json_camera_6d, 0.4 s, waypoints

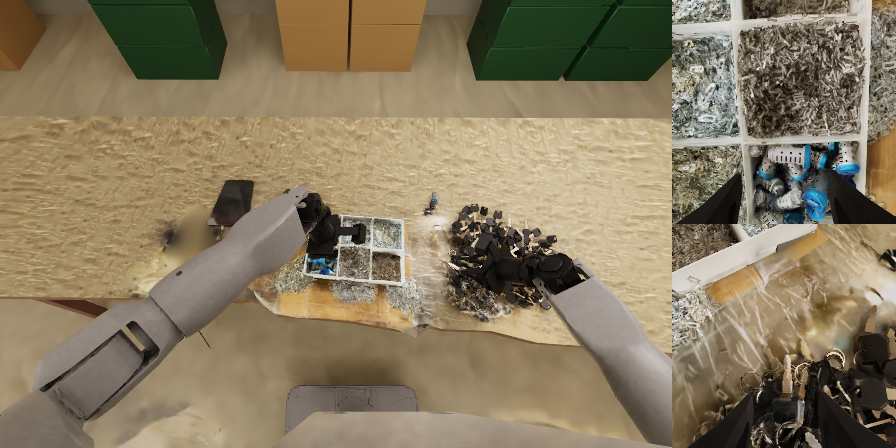R 337 107 842, -52 2 85, 58 -73 37, 39. L -8 64 866, 27 47 84, -13 88 -45, 53. Base. Head 0 63. Camera 884, 0 -45 -89
{"right": {"position": [0.337, 0.107, 0.842], "rotation": [-0.625, -0.687, -0.372, 0.578, -0.727, 0.371], "gripper": 0.039}, "left": {"position": [-0.008, 0.064, 0.866], "rotation": [0.954, -0.006, -0.300, -0.135, 0.885, -0.446], "gripper": 0.053}, "base": [0.000, 0.000, 0.000], "head": [0.000, 1.105]}

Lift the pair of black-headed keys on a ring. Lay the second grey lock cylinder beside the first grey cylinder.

{"right": {"position": [0.342, 0.124, 0.882], "rotation": [-0.627, -0.679, -0.382, 0.570, -0.734, 0.371], "gripper": 0.038}, "left": {"position": [-0.005, 0.084, 0.896], "rotation": [0.956, -0.011, -0.294, -0.131, 0.879, -0.459], "gripper": 0.054}, "base": [0.000, 0.000, 0.000], "head": [0.000, 1.105]}
